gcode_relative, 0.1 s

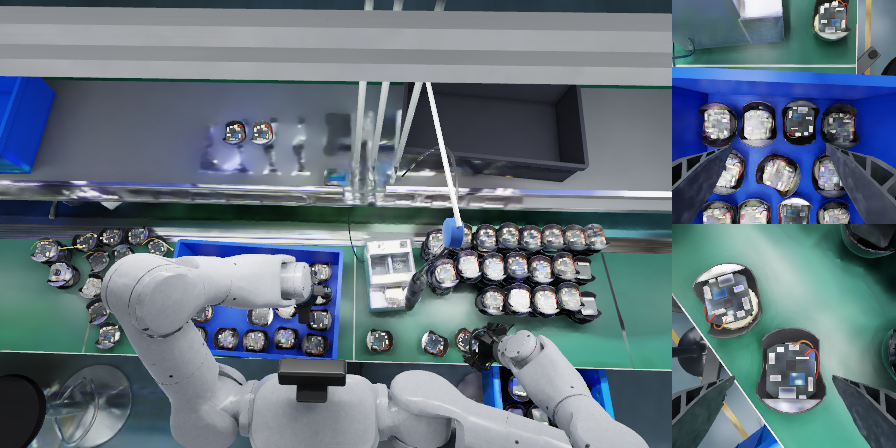R 149 -424 66, 17 22 -96, 79 -61 0, 79. L 246 38 173, 1 -17 -98, -100 -1 -1, 80. Camera 71 -45 1254, 35 2 -94, 2 -100 -1

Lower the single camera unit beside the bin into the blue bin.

T1 G91 G1 X0.0 Y0.0 Z0.0 A0.0 B0.0 C0.0 S80.2
T2 G91 G1 X-5.0 Y-13.4 Z-0.1 A-0.5 B0.0 C0.4 S80.5
